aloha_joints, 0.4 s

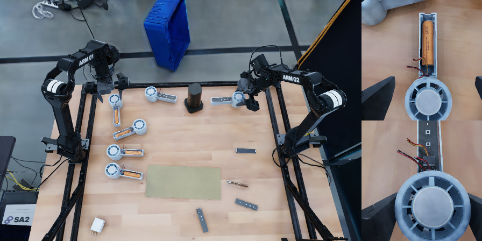R joints -67 95 51 -33 -34 -67, 253 -261 65, -3 58 -82, 100 3 -1, 59. L joints 69 115 86 -85 13 154, 249 322 94, -44 -6 -90, -14 99 0, 79. Camera -307 14 1035, 42 -1 -91, -2 -100 0
[1.206, 1.999, 1.497, -1.476, 0.227, 2.681, 0.98, -1.168, 1.663, 0.892, -0.579, -0.593, -1.162, 0.74]

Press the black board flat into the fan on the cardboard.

[1.207, 1.999, 1.498, -1.475, 0.227, 2.680, 1.00, -1.178, 1.750, 0.877, -0.480, -0.595, -1.171, 0.58]
